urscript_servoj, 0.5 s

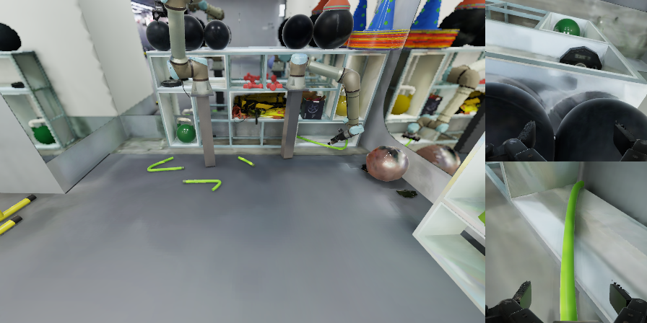R joints 339 14 59 -120 -70 16, 59 -839 59, 57 47 -67, 68 -73 6, 87. L joints 109 -115 106 -110 -100 18, 373 590 1046, 49 0 -87, 1 100 1, 88. Camera -1538 341 971, 83 -15 -54, -18 -98 -1
servoj([5.9088, 0.2419, 1.0384, -2.0931, -1.2188, 0.2813]) # right
rq_move(0) # right
servoj([1.9022, -1.9990, 1.8511, -1.9239, -1.7376, 0.3149]) # left
rq_move(0) # left

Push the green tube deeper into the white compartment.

servoj([5.6583, 0.2829, 1.1717, -2.4440, -0.8992, 0.6974]) # right
rq_move(1) # right
